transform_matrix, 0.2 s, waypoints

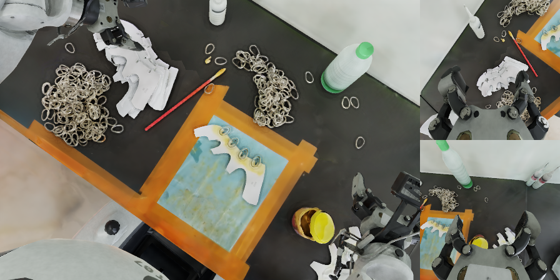R 455 -231 211, 80 15 -57, 18 -98 0, 120. L 431 353 179, 53 -37 -76, -69 -71 -14, 106. Camera 237 13 927, 12 10 -99, 62 -78 0
right matrix: 0.565 0.182 0.805 0.455 0.105 -0.983 0.149 -0.231 0.818 0.001 -0.575 0.211; gripper: 0.120
left matrix: 0.487 -0.693 0.532 0.431 -0.598 -0.709 -0.375 0.353 0.637 -0.136 -0.759 0.179; gripper: 0.106

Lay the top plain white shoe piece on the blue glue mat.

left matrix: 0.424 -0.792 0.440 0.423 -0.709 -0.592 -0.383 0.358 0.564 -0.150 -0.812 0.168; gripper: 0.098
